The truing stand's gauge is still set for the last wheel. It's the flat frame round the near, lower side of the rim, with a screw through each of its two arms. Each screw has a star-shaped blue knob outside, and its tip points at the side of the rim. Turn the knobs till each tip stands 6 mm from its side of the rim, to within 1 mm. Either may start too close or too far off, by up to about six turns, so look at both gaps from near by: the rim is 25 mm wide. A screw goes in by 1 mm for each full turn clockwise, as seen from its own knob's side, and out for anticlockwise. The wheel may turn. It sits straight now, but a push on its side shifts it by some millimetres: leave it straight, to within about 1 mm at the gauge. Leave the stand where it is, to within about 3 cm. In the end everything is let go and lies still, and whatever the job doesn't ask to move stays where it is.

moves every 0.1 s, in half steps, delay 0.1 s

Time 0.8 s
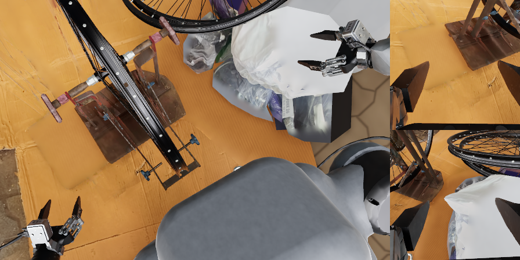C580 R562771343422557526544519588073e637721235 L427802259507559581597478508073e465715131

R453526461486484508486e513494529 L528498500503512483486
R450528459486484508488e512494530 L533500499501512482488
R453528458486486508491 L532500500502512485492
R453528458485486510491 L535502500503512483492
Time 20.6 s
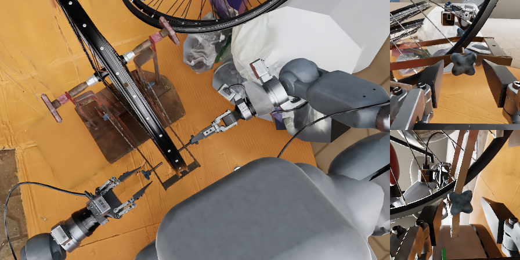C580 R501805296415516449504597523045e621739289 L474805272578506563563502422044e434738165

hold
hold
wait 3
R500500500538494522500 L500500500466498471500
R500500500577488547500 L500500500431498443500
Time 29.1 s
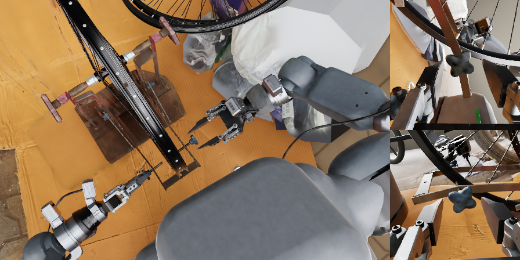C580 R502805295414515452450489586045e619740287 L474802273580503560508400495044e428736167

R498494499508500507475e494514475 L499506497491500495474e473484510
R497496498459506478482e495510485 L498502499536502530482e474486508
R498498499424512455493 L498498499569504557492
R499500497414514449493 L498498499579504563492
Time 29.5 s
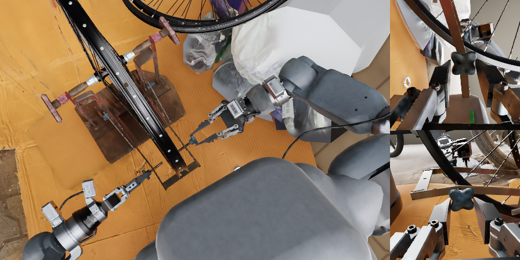C580 R502805295414514452452507588027e619741285 L474804273579505560521404481028e426734168

R498500499414512449493 L498496499580504561491
R498500499414512449490 L498496499580504561490
R498500499414512449504 L498498499580502561490
R498500499414514449500 L498498499579502563490
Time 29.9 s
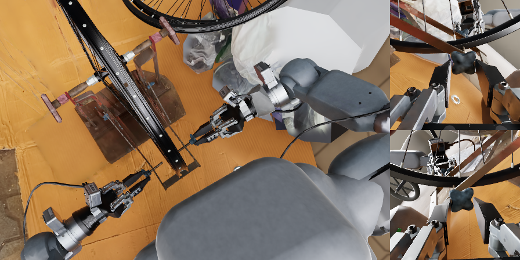C580 R501805295415515450476574563027e620740287 L474805273579506561556450434027e428736167

R497500501415514448500 L498496499579504563490
R497500501451508469519 L500496500546502536518
R497500501486502492519 L500498500516500509518e533518491
R498498499497500498515e503488523 L499500502503500502514e529516494
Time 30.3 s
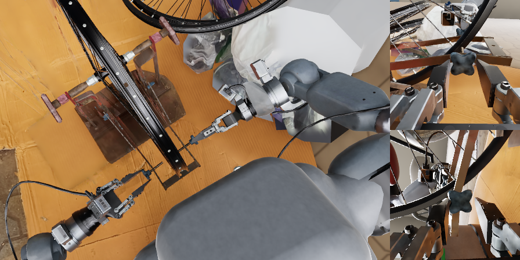C580 R501805296415516450504597523041e620739287 L475805272578506562562504422040e432737166

R499500497498500499505e503488523 L494500503
R502502497 L493500500
R499498495
hold
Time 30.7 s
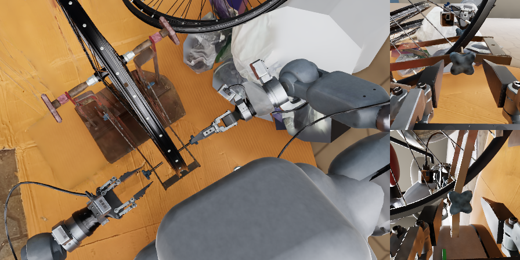C580 R501805296415516450505597523045e621738289 L474805272578506562562504422044e434739165

hold
hold
hold
hold
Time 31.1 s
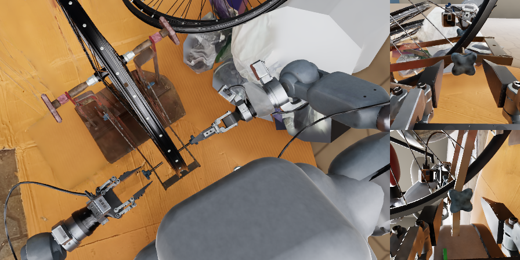C580 R501805295415516449505597522045e621738289 L474805273578506563563504422044e434739165

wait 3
R499500502540494523500 L501500498463498472500
R499500502578488546500 L501500498428496444500
R501500498588486552500 L505500496420498435500
R503502499586486551500 L504500498420498435500
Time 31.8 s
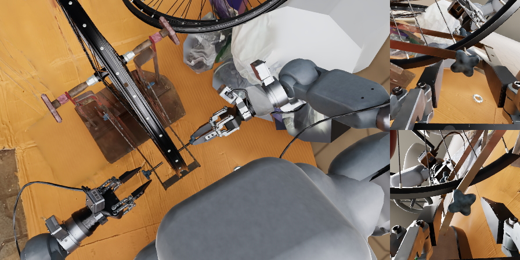C580 R501805295415516450483581556045e621738290 L474804273578506563560461430044e432737165

R502500501587486553500 L501502498419498436500
R502502501587486553500 L499502497419498436500
R500502500586488551500 L501502498421498437500
R500502500588488552500 L504502498419498436500
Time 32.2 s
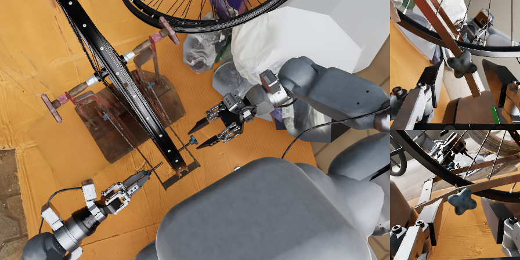C580 R501805295414515451452508587045e619740288 L474803273579504561521404480044e429736167

R501498498547492530475e490518469 L501502498455500466475
R498498499506500506475e490516473 L502500497493502496475e473486510
R501504503459508476482 L500500500537502528482e476488509
R503504502423512453493 L500498500570504555491
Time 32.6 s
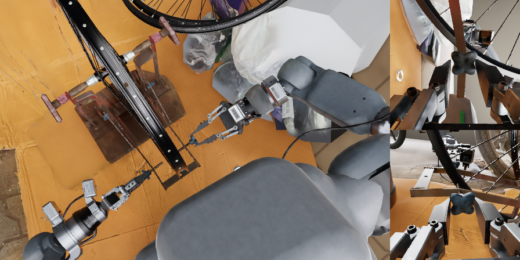C580 R501804294414513451450490586028e619742285 L474804273579505561511401494028e427735167

R503506502413512447493 L500496500579504563491
R503504499413512447493 L498496499579504563491
R503504499415514448490 L498496499580504561490
R504504500415512448490 L500496500580504561490
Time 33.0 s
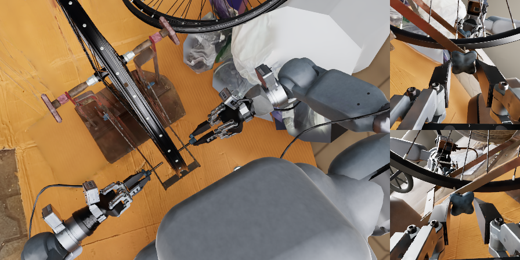C580 R501804295414515451468560574027e619740287 L474804273579507561550435443028e427735167

R504504498412512448504 L498496499580502561490
R504504498412512448500 L500496500580502561490
R504502498448508470519 L500496500546502536517
R504502498484502491519 L500496500513500510517e533516491
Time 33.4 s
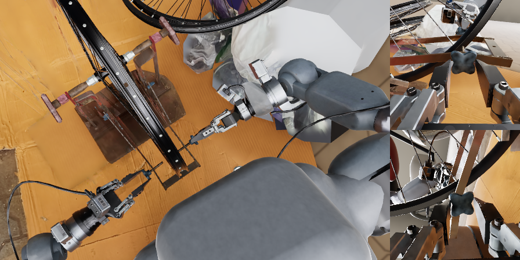C580 R501805296415515449502597526029e620740288 L474805273578506563563499422029e431737166

R503502499534494520515e505486524 L500498500467498474514e520510493
R502502501576488545505e503488523 L496498502431496443500
R504504498589486550500 L498498499421498437500
R502502497588486552500 L501500498419498436500
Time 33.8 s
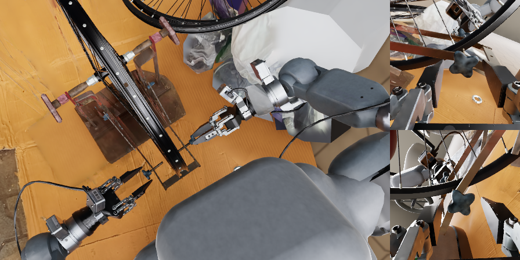C580 R501805296415516450482581556045e620738290 L474804273578506562559462429044e433738166

R501498498587486553500 L505500496419498436500
R500498500587488553500 L504500498419498436500
R500502500586488551500 L501500498419498436500
R501502498586488551500 L501500498419498436500
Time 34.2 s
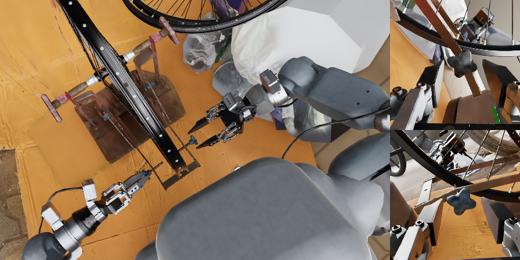C580 R501805295414515451454518587045e620740288 L474803273579505561527408473044e429736166

R497498501547494530475e490518469 L501502498456500465475
R498498499508498507475e490516473 L501502498493500496475e473486510
R501502503459506476482 L500502500536500530482e476486509
R502504504423512453493 L501496498570504555492
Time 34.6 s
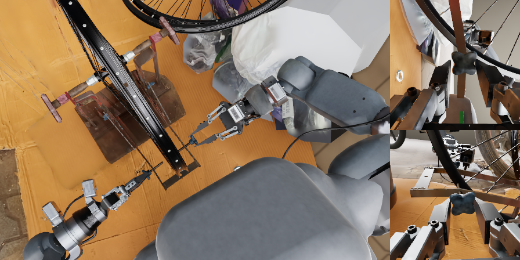C580 R501804294414513451450491586027e619742285 L474804273579505561511401493027e427735167

R503506502415514448493 L500496500580506561492
R504504500415514448493 L500496500580504561492
R504504500413512447504 L500496500580502561490
R504504500415512448500 L500496500577502562490
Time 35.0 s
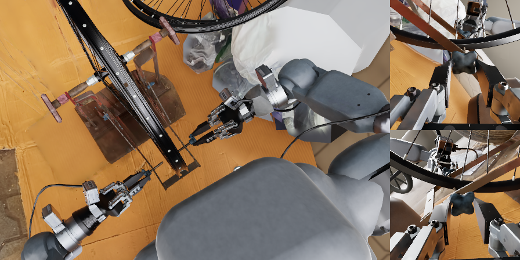C580 R500804295414515451469560574027e620740286 L474804273579506561550435442027e427735168

R504504500415512448500 L500496500579504563490
R505504499414512449500 L500496500579504563490
R505504499448506470520 L500496500547502535518
R504502498484502491520 L500496500514500508518e536518491
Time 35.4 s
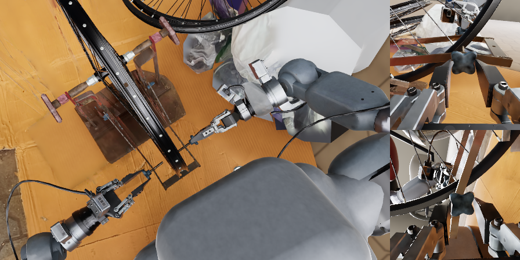C580 R500805295415515449502596526029e620740288 L474805273578506562563500422029e431737166

R502502501497502498515e505488519 L500500500502500501514e533516491
Re505488519 L496500502
R502504497
hold
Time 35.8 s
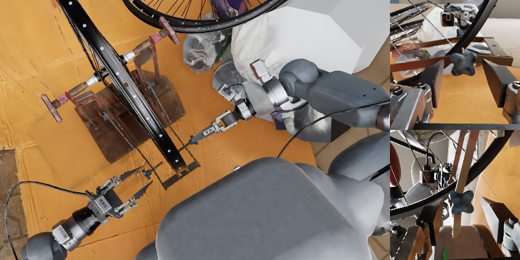C580 R501805296415515449504597522045e621738289 L475805273578506563562504422044e435739165

hold
hold
hold
hold
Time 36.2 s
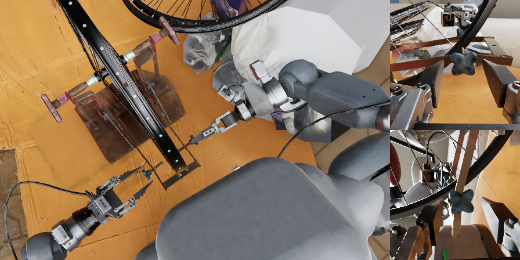C580 R501805295415515449504598522045e621739289 L474805273578506563563504422044e434739165

hold
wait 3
R502500501538494522500 L500500500465498473500
R502500501578488546500 L500500500430496445500
R500500500588486552500 L502500497419498436500
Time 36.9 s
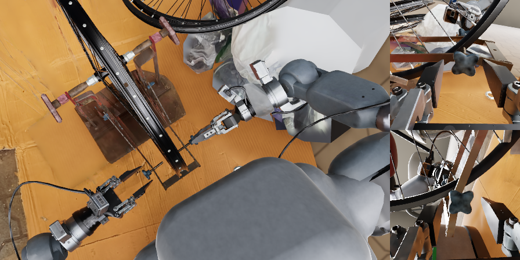C580 R501805295415516450487586549045e620738290 L474805273577506563562471427044e433738165

R500500500588486552500 L502498497419498436500
R498498499588486552500 L501498498420498435500
R500498500588486552500 L503498499420498435500
R499496497587486553500 L501502498419498436500
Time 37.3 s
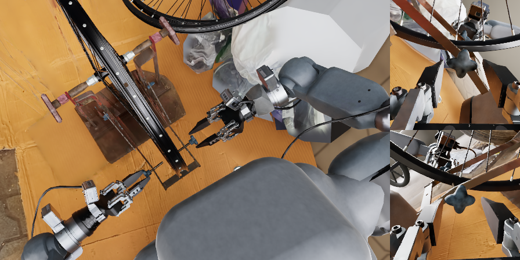C580 R501805295414516451459537584045e620739289 L474803273579505561537417459044e430736166

R497496498589488554500 L498504499418498438500
R497498498547494530475e492520465 L500502500456500467474
R499496497506498506475e491518472 L501500498493502496474e474486513
R499498502460508477482 L500500500537502528482e476486509
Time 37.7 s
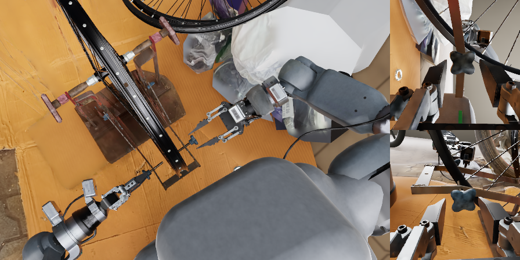C580 R501804294414514452450484585027e619741285 L474804273580505560507400499028e428735167

R502502501424512455493 L500498500570504555491
R502502501412512448493 L499496502579504563491
R502502501413512447493 L497496501580504561491
R503502499415512448490 L497496501580504561490
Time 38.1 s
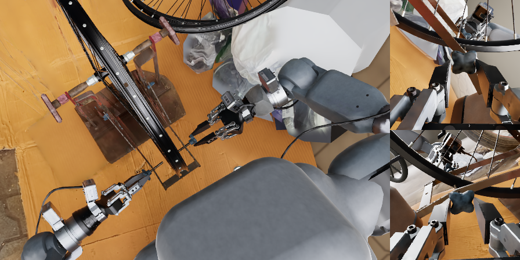C580 R501804295414515451462544581027e619741286 L474804273579506561542422454028e427735167

R503502499414512449490 L497496501580502561490
R503502499414514449504 L500496500582502562490
R502502501415514448500 L500496500580504561490
R503502499449506468519 L500496500548502537517
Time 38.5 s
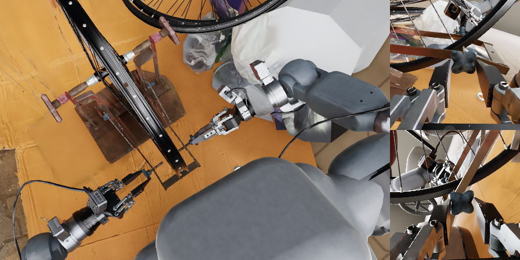C580 R501805295415515450495593536027e620740287 L474805273578506562563487423028e430737166

R503502499486502492519 L500496500515500511517e534516490
R500500500536494521515e504486525 L499496502467498474514e520510493
R500500500576488545505e502488524 L495496504431494443500
R502500497588484552500 L498498499421498437500
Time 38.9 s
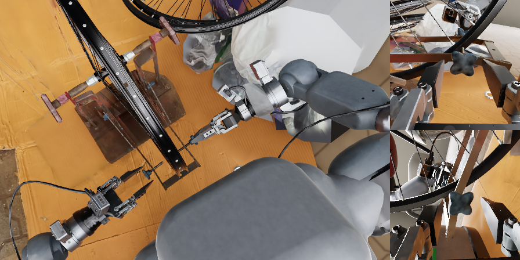C580 R501805296415516450493591542045e620739288 L474805273578506563563480424043e434738165

R500500496586486551500 L502502497419498436500
R498498499588486552500 L501500498419498436500
R498496499587486553500 L503500499419498436500
R497496498587486553500 L500500500419498436500
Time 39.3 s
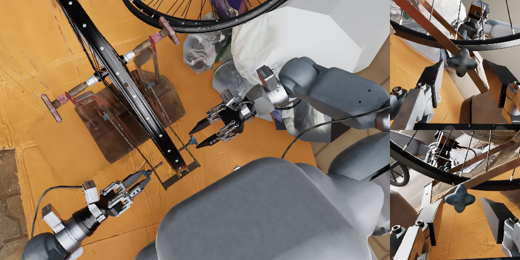C580 R501805295414516451459536584045e620739289 L474804273579505561537417459044e430737166

R500500500587488553500 L501500498421498437500
R500498500546494529475e493518468 L501502498456500467474
R498498499506500506475e493516473 L501502498493502496474e471484511
R500500500460508477482 L497502501536502530482e473486510
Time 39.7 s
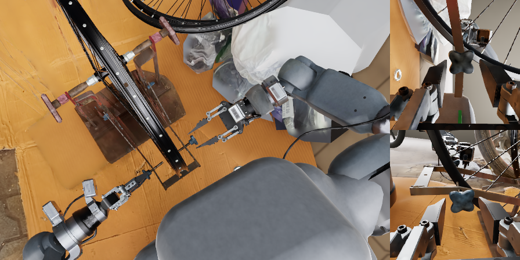C580 R501804295414514452450484585033e619741285 L474803273580504560506400499032e429736167

R502502501424512455493 L499498502570504555492
R501502498412512448493 L497496501579502563492
R500502500413512447493 L497496501580502561492
R503502499415512448490 L497496501580504561490
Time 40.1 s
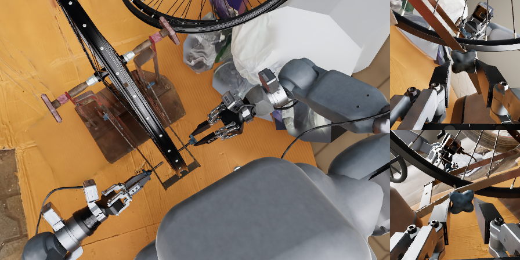C580 R501804295414515451462544581027e619741286 L475804273579506561542422454027e427735167

R503502499414512449490 L497496501580504561490
R503502499414512449504 L497494501580502561490
R502502501414512449500 L497494501580502561490
R501502498448508470519 L499494502548502537518
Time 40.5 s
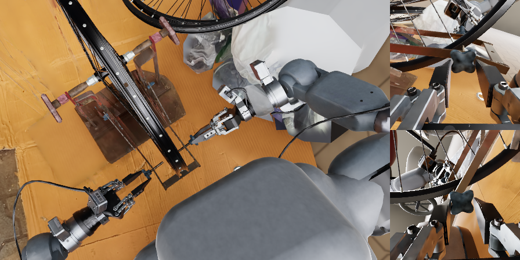C580 R501805295415515450495593536027e620740287 L475805273578506563563487423027e430737166

R501502498484502491519 L500494500515502511518e531516490
R501500498497500498515e505488519 L500496500503500502514e527514493
R500500500500500500505e504488521 L497496505
L496500502
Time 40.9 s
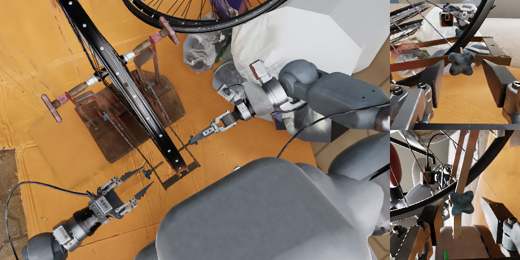C580 R501805296415515450504598522044e620739288 L475805272578506563562504422043e435739165

R499500497
hold
hold
hold
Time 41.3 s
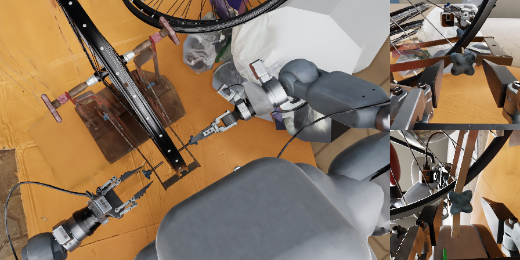C580 R501805295415515449504597522045e620739289 L474805273578506563563504422044e435739165

hold
hold
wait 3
R500500500538494522500 L501500498463500472500
R500500500576488545500 L501500498428498444500
